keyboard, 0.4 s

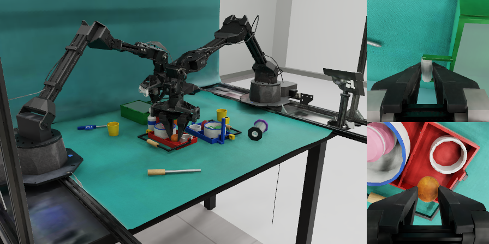R -26 427 1027, 0 100 0, 94 0 -35, 20. L -111 406 1345, -13 95 30, -70 13 -70, 11. Camera 463, 0 35 94, 100 0 0

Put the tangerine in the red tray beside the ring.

R> x6 L> x7
